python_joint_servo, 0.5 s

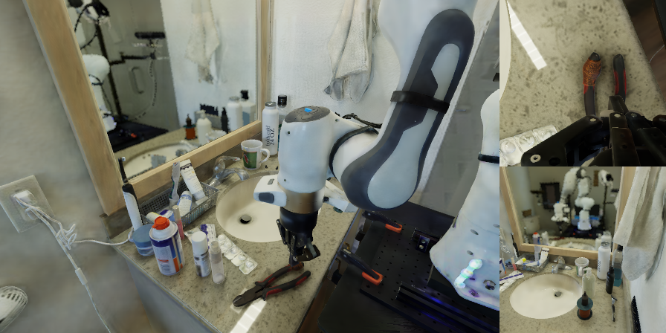R joints 26 8 12 -157 -8 165 -24, 301 244 65, 0 -1 -100, -92 39 0, 0. Camera 115 596 524, 59 -65 -48, -75 -66 -2
arm.servo_j([0.447, 0.147, 0.203, -2.749, -0.132, 2.885, -0.419])
arm.gripper.move(0.000)

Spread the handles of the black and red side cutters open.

arm.servo_j([0.474, 0.230, 0.165, -2.717, -0.187, 2.939, -0.384])
